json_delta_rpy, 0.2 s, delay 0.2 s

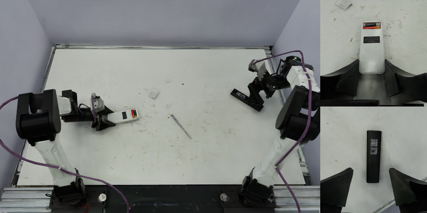R 414 -398 78, 37 48 -79, 78 -62 -1, 77. L 330 217 18, 20 -93 -32, -98 -22 1, 54. Camera -164 12 939, 51 0 -86, -1 -100 0

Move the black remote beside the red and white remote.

{"right": {"rotation": {"roll": 0.0, "pitch": -0.2, "yaw": -0.1}, "grip": 0.87}, "left": {"grip": 0.14}}
